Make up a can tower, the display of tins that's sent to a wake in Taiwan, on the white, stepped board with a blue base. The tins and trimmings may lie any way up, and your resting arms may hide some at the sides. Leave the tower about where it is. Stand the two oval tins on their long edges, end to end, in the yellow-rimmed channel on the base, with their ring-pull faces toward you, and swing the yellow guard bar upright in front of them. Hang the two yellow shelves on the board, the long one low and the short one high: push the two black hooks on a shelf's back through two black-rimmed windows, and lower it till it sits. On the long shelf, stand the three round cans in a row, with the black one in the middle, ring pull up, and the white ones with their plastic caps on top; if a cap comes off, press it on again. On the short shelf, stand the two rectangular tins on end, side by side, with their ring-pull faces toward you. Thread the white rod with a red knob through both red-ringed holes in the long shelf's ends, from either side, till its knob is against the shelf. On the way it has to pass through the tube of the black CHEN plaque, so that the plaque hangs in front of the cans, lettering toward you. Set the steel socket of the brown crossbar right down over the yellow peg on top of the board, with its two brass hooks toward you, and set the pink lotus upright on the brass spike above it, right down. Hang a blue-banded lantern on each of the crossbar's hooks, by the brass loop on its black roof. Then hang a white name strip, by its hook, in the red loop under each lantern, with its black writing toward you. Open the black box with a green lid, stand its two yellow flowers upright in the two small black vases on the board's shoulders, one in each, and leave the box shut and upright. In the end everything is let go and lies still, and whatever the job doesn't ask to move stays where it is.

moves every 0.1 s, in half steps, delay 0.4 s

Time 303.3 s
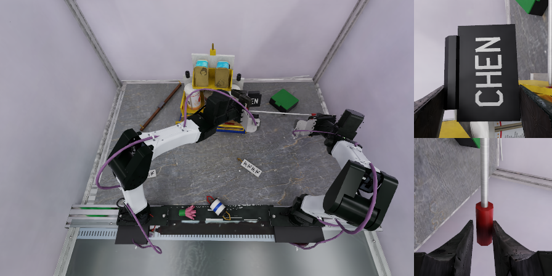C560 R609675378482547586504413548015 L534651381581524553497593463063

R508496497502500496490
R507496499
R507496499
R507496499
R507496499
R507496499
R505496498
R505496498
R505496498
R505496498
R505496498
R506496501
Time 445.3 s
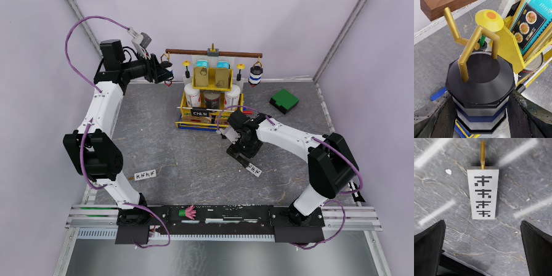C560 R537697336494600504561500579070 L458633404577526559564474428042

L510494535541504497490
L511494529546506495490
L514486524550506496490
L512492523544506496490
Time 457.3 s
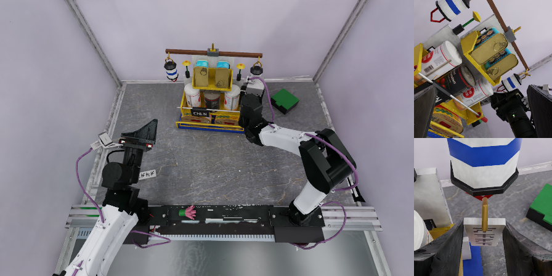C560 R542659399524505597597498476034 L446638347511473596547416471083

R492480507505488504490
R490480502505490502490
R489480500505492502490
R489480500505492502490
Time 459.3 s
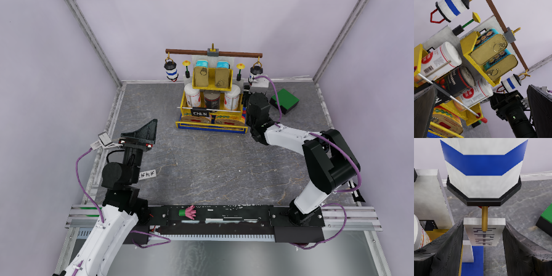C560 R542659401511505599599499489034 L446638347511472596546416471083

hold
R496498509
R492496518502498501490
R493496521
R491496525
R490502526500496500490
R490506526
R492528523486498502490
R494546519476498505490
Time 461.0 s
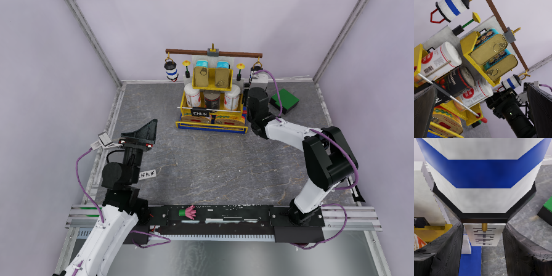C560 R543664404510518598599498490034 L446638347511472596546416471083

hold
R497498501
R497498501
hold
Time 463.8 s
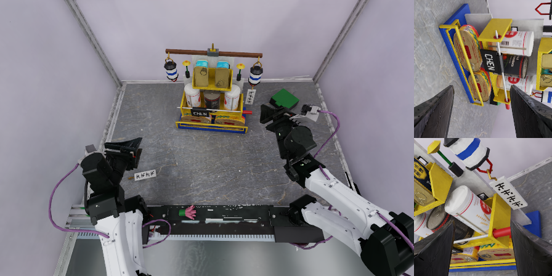C560 R552643364495492600576564509050 L429659335498539592521410538051

R505516460506482525500 L454560446430488480500
R505514469506488516500 L458558448430486480500
R499516487501492507500 L464558453431484478500
R495522498497494503500 L469558457432480476500
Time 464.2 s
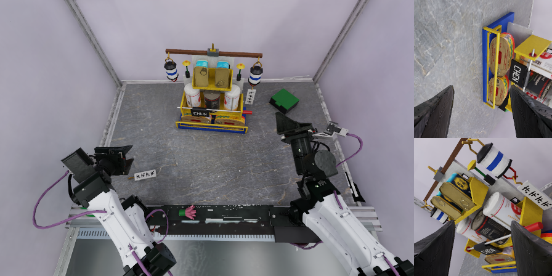C560 R559636351490475596555579526050 L419666330496566575506425566051

R491534509492496499500 L475560463434478477500
R492538512490498498500 L482560468436478478500
R492536512491498496500 L490558478443480481500
R492536512491498496500 L495552487448484483500
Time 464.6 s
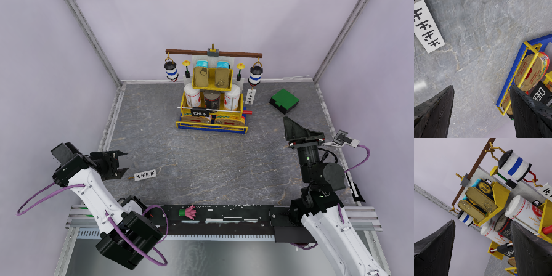C560 R561633345489466594545582535050 L412676325501587549491451587051

R493532510493498497500 L501552492457488487500
R494522508495498498500 L502554496466490489500
R497506503 L509542495479496493500
R498494499 L518536490488500492500
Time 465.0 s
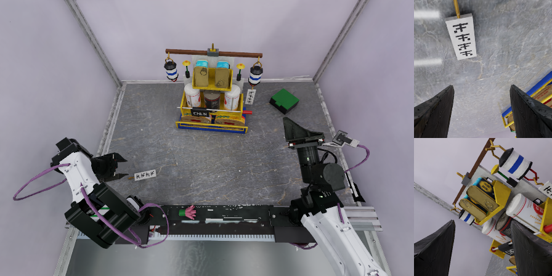C560 R560634345489467594545583534050 L409687322511597521479481596051

R502490496 L520522485492500494500
R502490496 L518510484492500494500
R502490496 L512502488492500494500
R503492499 L513500486492500494500
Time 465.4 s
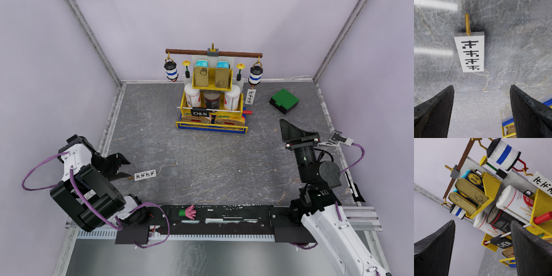C560 R560638346487472595546584531050 L409695323515599508476495597051

R503492499 L513500486492500494500
R503494499 L514498484492500494500
R503496499 L514498484492500494500
L513498486492500494500
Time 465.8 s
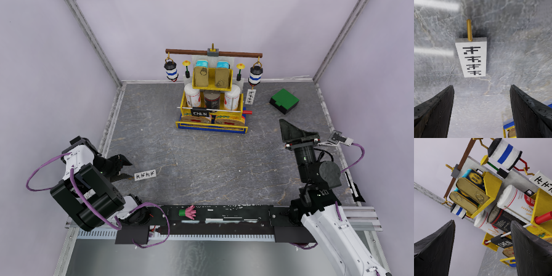C560 R559638346487471595545583531050 L410697322515599508476495597051

L512500488494500495500
L506500492495500496500
L502500495
hold
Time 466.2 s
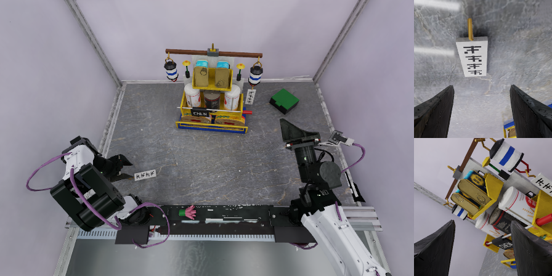C560 R560638346487470595545583532050 L410697322516598507477496597051

hold
hold
hold
hold
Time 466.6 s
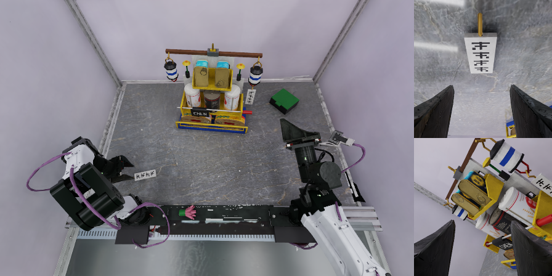C560 R560637346487470595545583532050 L412697321518598505477500597051

L493516510502498505519
L488534517505498509519
L490554517505496509514
L494568517505496509500
L497566516506498507500
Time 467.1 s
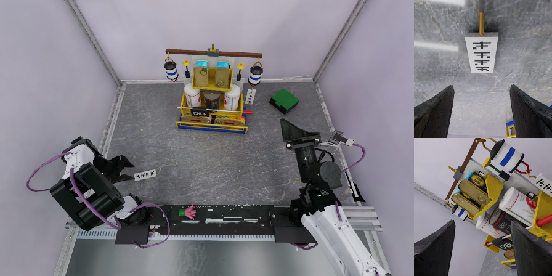C560 R560637346487470595545583532050 L412697320518598504477500597053

L499560517506498507500
L501546513505500504500
L503536508504500502500
L501522507
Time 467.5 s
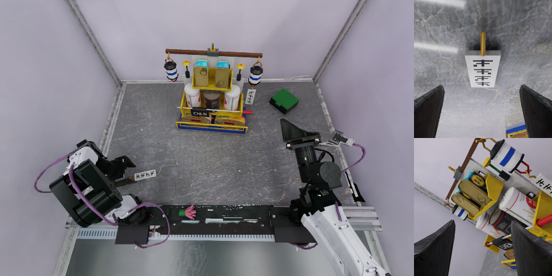C560 R560637346487470595545583532050 L413705320518598503476501597069

L499512508
L498506510
L498504510
L499504508
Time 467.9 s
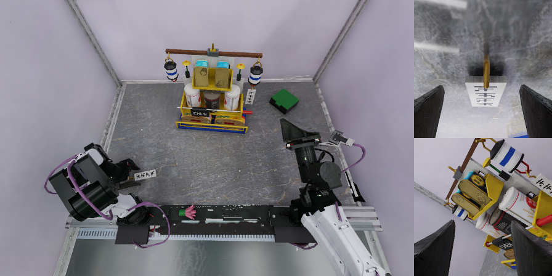C560 R560637346487470595545583532050 L414711320518598503476502597069

L499504508
L499504506
L500502504
hold
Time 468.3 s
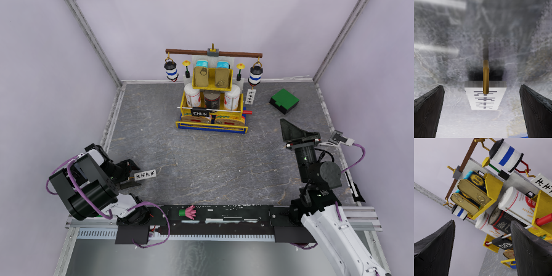C560 R560638346487471595545583532050 L414712320518598503476501597069

hold
L502500501500500500460
L503500499500500500460
L503500499500500500460
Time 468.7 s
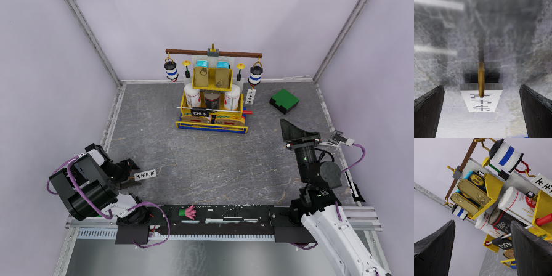C560 R560638346487471595545583532050 L413713321517599504476500597069

L500500500500500500467
L500500500500500500467
L500500500500500500467
hold
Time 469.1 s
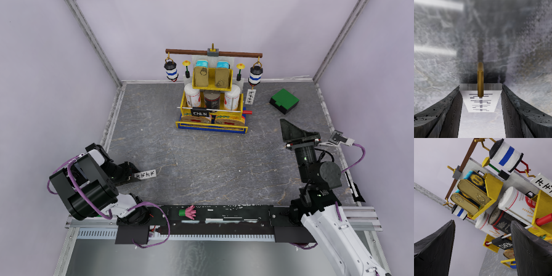C560 R560638346487471595545583532050 L414713321517599505476500597034

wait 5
L505474494497502497490
L508448486495502496490
L499434488502516505490
L483426499513532515490
L468430518524546529490
L460440530531556538490
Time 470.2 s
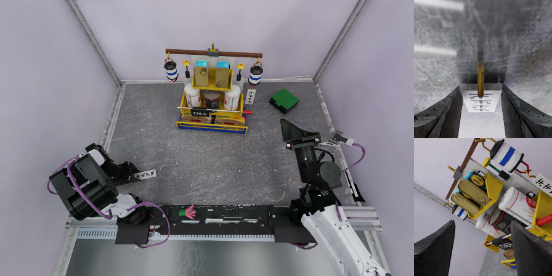C560 R560637346487470595545583532050 L414712321517598504476501597033

L464442541533560543490
L466440551536560547490
L472434566540558549490
L474430578541556549490
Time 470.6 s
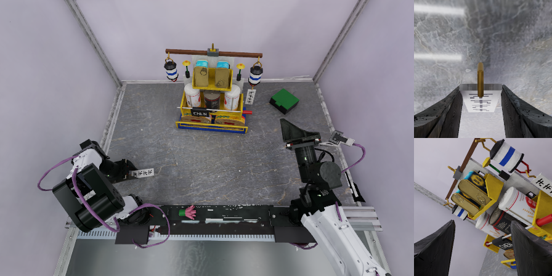C560 R560637346487470595545583532050 L413704322512599509486493599033

L481426590543554550490
L486422599545552551490
L495418609549550553490
L499412618552548554490
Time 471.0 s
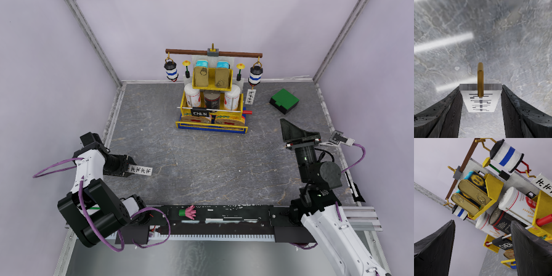C560 R560637346487470595545583532050 L412698327500598522516478596033

L508410629553546552490
L513408637555544553490
L520400645559544553490
L527398650561542554490
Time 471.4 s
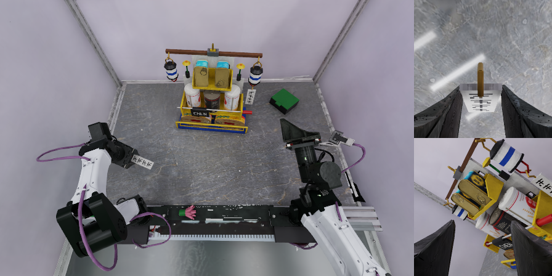C560 R560637346487470595545583532050 L415691337492592539545468583033

L536392654564540553490
L542384659567538550490
L549376660572536550490
L553368660575536547490
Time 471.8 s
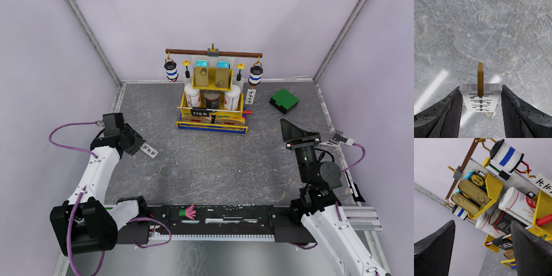C560 R560637346487470595545583532050 L422684352489581558571465562033

L557366655578534546490
L560362650580532542490
L560362641581528539490
L560360630582526537490
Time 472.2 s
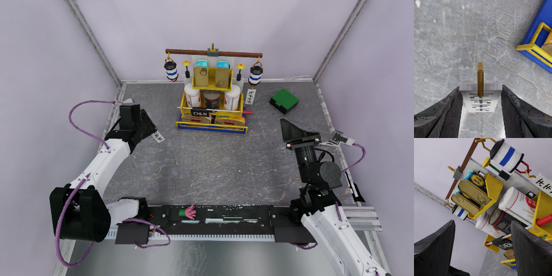C560 R560637346487470595545583532050 L432678369491565575589471535033

L561362617583526531490
L564362606580528527490
L556374591575524523490
L549386577571520519490
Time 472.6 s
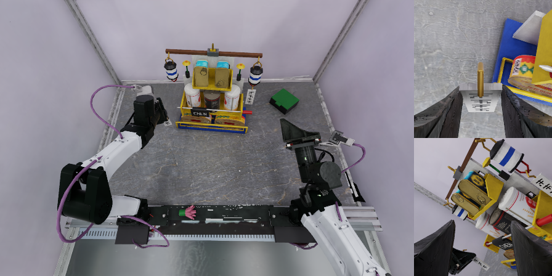C560 R560637346487470595545583532050 L443672386499545589598482510033

L539398566560516514490
L529408557551512510490
L513428554536504503490
L500442555525496498490
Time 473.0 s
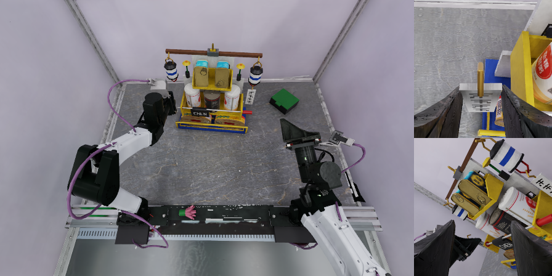C560 R560637346487470595545583532050 L453667398508525597600494493033

L496442544521494496490
L493440534521494496490
L493434525523494497490
L491432525523494497490
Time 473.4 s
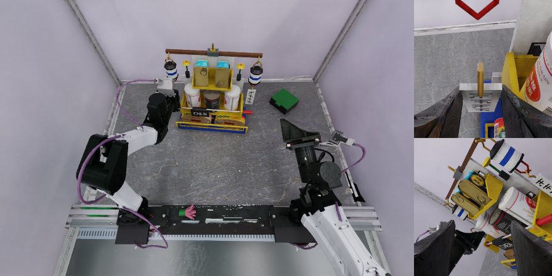C560 R560637346487470595545583532050 L457667404513515598599500487033

L489432524523494497490
L489432524523494497490
L493436521521496496490
L493454515516498498490
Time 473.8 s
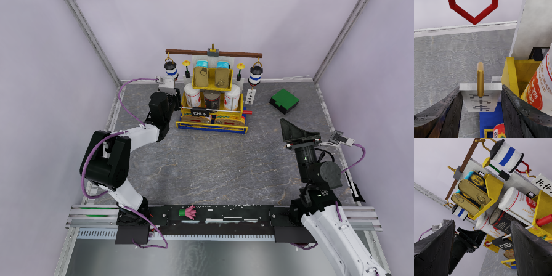C560 R560637346487470595545583532050 L457668406513516598599500487033

L495476506509498500490
L495492502
L493500501
L496504500
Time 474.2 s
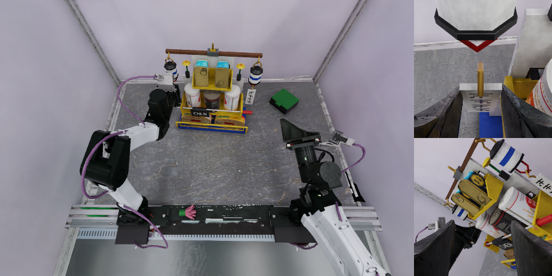C560 R560637346487470595545583532050 L457662408512508599599499488033

L496504500
L496504498
L498504499
L501504498
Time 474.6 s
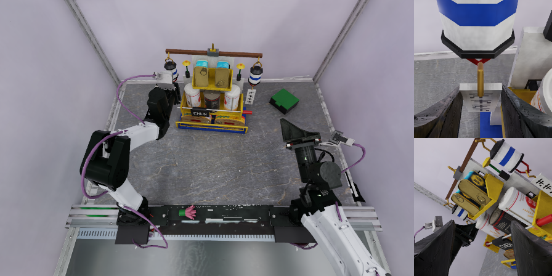C560 R560637346487470595545583532050 L457659409511505599599499489033

L501504498
L501504498
L501504498
L501504498
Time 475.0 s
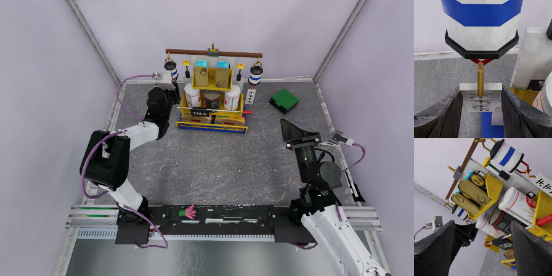C560 R560637346487470595545583532050 L457659409511505599599499489033

L502506505
L503508512497502503490
L504510520
L505514524495502502490
L505522524492502503490
L505526522490504502490
L506536516484504502490
L508546512476504500490
L506536501472502498490
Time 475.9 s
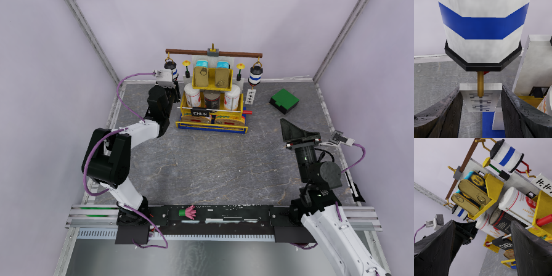C560 R560637346487470595545583532050 L456659411510505599599500490033

L507522494473502497490
L505512494479502497490
L504502495487502501490
L504500495491502500490
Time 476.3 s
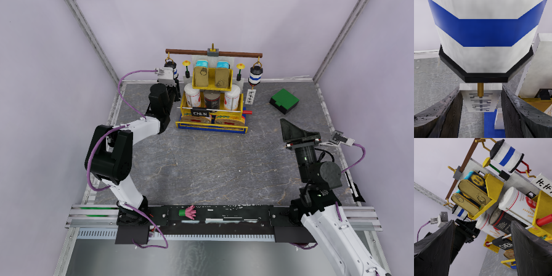C560 R560637346487470595545583532050 L456662414510511599599500489033

L504500495494502499490
L505498494
L503498493
L503498493
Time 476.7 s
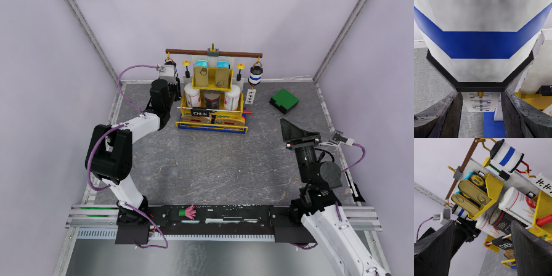C560 R560637346487470595545583532050 L457664415510519598599501489033

L503498493
L503500493
L502498495
L502498496
L503498497
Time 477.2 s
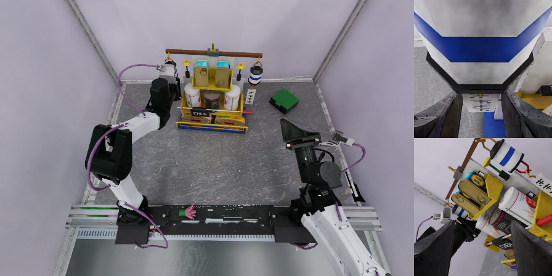C560 R560637346487470595545583532050 L457664415510520597599501489033

hold
hold
hold
L500500500500500500518
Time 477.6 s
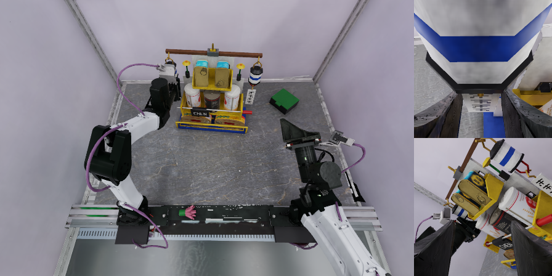C560 R560637346487470595545583532050 L457664414511521597599501489033

L500500500500500500518
L501508478495500502517
L503514460491502505500
L499512434486514516500
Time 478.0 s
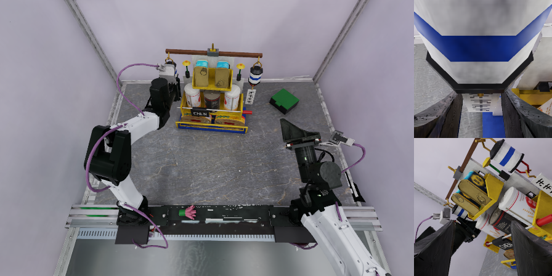C560 R560637346487470595545583532050 L457664414511522597599500489033

L494514416480526526500
L497514394474538534500
L500516377471544540500
L499528355469546541500
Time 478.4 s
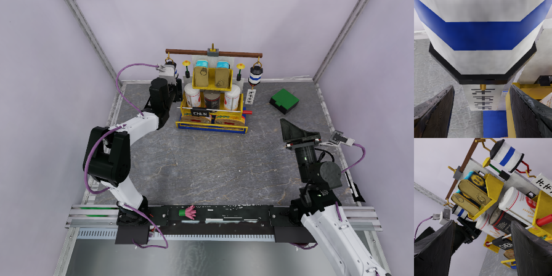C560 R560637346487470595545583532050 L456664411511524596599501488050

L501540341466548542500
L497550330464546541500
L498556324464546541500
L495564320464544541500
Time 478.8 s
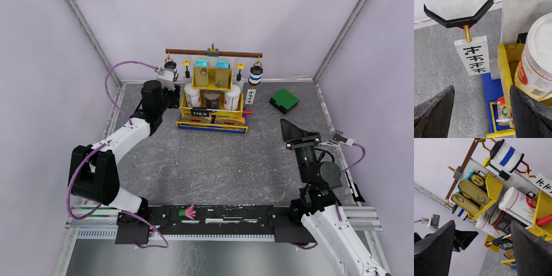C560 R560637346487470595545583532050 L457659397522533592596510473050

L499568317464544541500
L488574321463538543500
L480578324463532547500
L475582326462526545500
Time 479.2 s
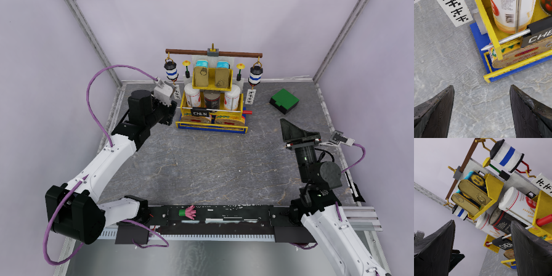C560 R560637346487470595545583532050 L455657373532545583587520455050

L470584328462522545500
L467584334465516544500
L464582341467512544500
L471582349469510541500
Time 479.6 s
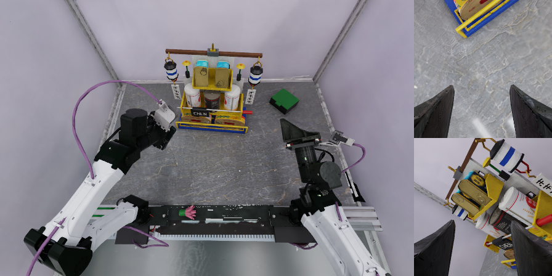C560 R560637346487470595545583532050 L455659348539558572574526438050

L473580361473508540500
L487588363472518542500
L497590365474524543500
L512598367472534542500
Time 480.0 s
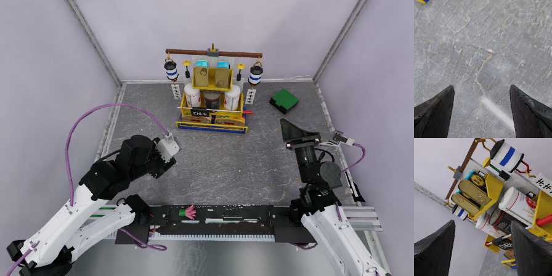C560 R560637346487470595545583532050 L456664322542569559558529424050

L526604369469544541500
L526602404476546539500
L528596434480548535500
L526584468486540527500
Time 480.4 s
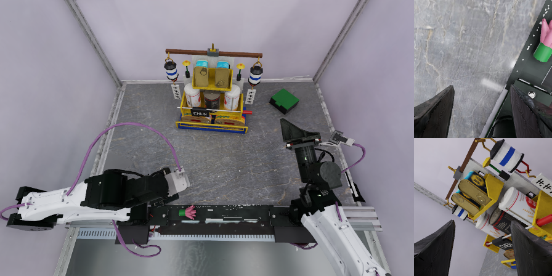C560 R560637346487470595545583532050 L460673297544582536532522408050

L523578488491536520500
L509564504497518516500
L500552511501504512500
L494536508502502510500
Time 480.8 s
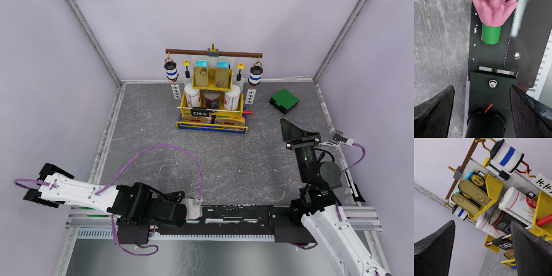C560 R560637346487470595545583532050 L463686282533593516508514401050

L492528507503502508500
L490524507502502510500
L490522507504504511500
L489522506504504511500
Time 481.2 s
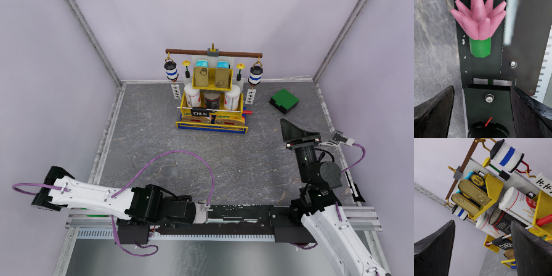C560 R560637346487470595545583532050 L465693282528595511501511401050

L488522508504504511500
L489520506505504509500
L493512506504502506500
L498504504
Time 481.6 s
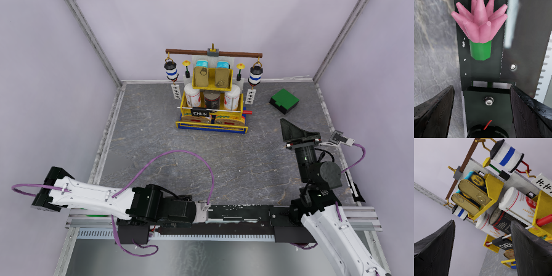C560 R560637346487470595545583532050 L466694282528595511501511401050

hold
hold
hold
hold
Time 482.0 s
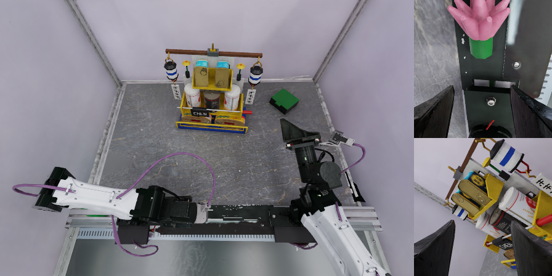C560 R560637346487470595545583532050 L464696282524596511499512401050

L515512500500498496500
L533524500498496490500
L541542501499496488500
L545552503499496488500
L540554505498498490500
L534550507499498493500
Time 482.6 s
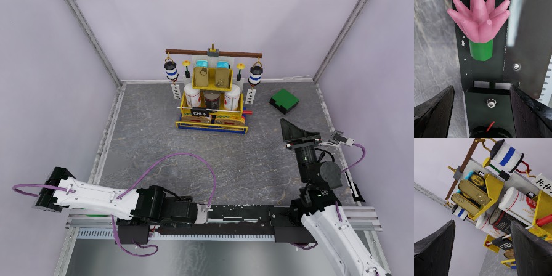C560 R560637346487470595545583532050 L465697282525596511499512401050

L521540507500498496500
L509532504500498500500
L505518502
L500500500500500500500
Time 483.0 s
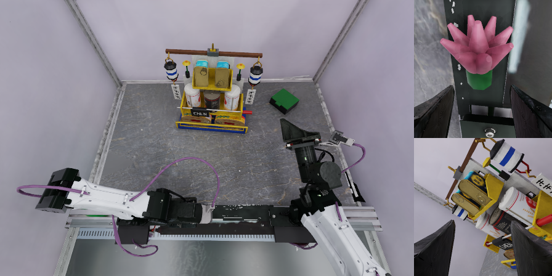C560 R560637346487470595545583532050 L468706283525596512501512401050

hold
hold
hold
L502500501500500500482
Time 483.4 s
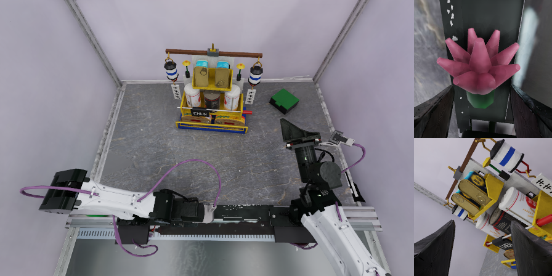C560 R560637346487470595545583532050 L469710284524596512501512401050

L503500499501500498482
L504504502501500498486
L504510502
L502510501
L501508503
hold
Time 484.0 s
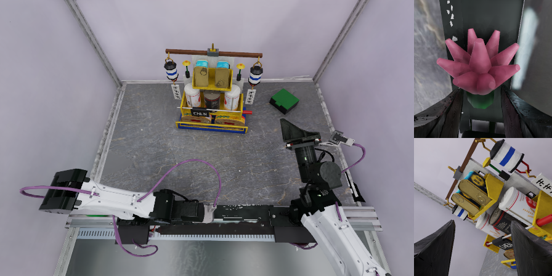C560 R560637346487470595545583532050 L469710284524596512501512401033

hold
L502502501498498499468
L504500502498498499468
L501500503498498499476
